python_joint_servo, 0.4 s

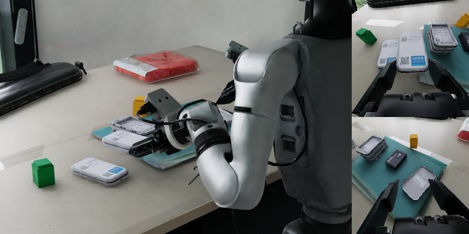R joints -28 -40 4 -24 45 70 7, 333 -103 69, 63 48 -61, 59 -81 -2, 63. L joints 3 23 -3 -47 -54 56 55, 263 176 50, 83 21 -51, 24 -97 -1, 60. Camera -626 849 550, 71 -60 -37, -65 -76 0
right.servo_j([-0.490, -0.691, 0.073, -0.417, 0.787, 1.218, 0.130])
right.gripper.move(0.063)
left.servo_j([0.049, 0.393, -0.053, -0.821, -0.942, 0.974, 0.962])
left.gripper.move(0.060)

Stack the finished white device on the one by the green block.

left.servo_j([0.089, 0.409, -0.100, -0.761, -0.827, 0.852, 0.869])
left.gripper.move(0.049)
